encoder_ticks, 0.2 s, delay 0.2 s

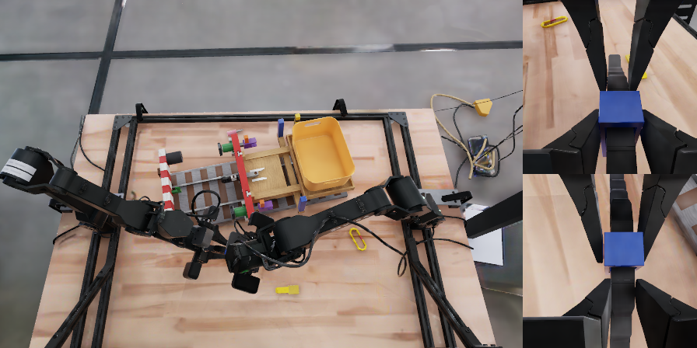R joints 18 125 107 -47 16 29, -117 52 119, 13 49 -86, 97 -25 1, 15. L joints -17 83 29 23 -2 -1, -108 88 109, -22 -84 -50, -97 25 -1, 25. Camera -315 -10 1017, 43 1 -90, -1 -100 -1
2249,3471,3268,1514,2228,2383,15,1849,2998,2383,2307,2027,2038,25

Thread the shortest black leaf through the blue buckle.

2249,3471,3261,1520,2228,2383,0,1849,2998,2383,2307,2027,2038,0
